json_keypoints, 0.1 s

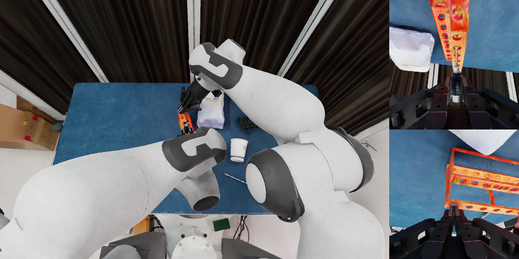R 588 98 110, -38 56 -74, -83 -56 0, 1. L 478 64 144, 80 24 -55, -31 95 -4, 14. Camera 183 15 879, 38 3 -92, 8 -100 0
{"right": {"points": [633.8, 31.1, 198.4, 596.6, 104.0, 110.0, 579.0, 91.9, 110.0]}, "left": {"points": [381.7, 34.7, 210.3, 472.4, 80.0, 143.9, 483.1, 47.4, 145.1]}}

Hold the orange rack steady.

{"right": {"points": [633.9, 31.0, 184.5, 597.0, 102.6, 95.0, 580.4, 91.3, 95.1]}, "left": {"points": [385.4, 30.8, 194.5, 480.1, 73.4, 133.6, 486.4, 54.3, 133.3]}}
